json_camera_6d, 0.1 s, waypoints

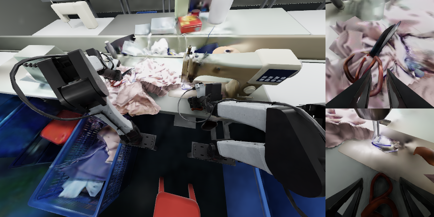R 210 -66 604, -15 -25 95, 95 -31 7, 78. L -313 -225 656, 6 -13 99, 99 15 -4, 34. Camera 558, -8 -47 -88
{"right": {"position": [0.210, -0.066, 0.604], "rotation": [-0.273, -0.918, -0.289, 0.949, -0.306, 0.073], "gripper": 0.078}, "left": {"position": [-0.313, -0.225, 0.656], "rotation": [0.148, -0.979, -0.141, 0.987, 0.155, -0.040], "gripper": 0.034}}

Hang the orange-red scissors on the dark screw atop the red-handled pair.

{"right": {"position": [0.213, -0.054, 0.620], "rotation": [-0.258, -0.929, -0.265, 0.956, -0.285, 0.065], "gripper": 0.079}, "left": {"position": [-0.311, -0.211, 0.675], "rotation": [0.130, -0.985, -0.118, 0.990, 0.135, -0.041], "gripper": 0.033}}
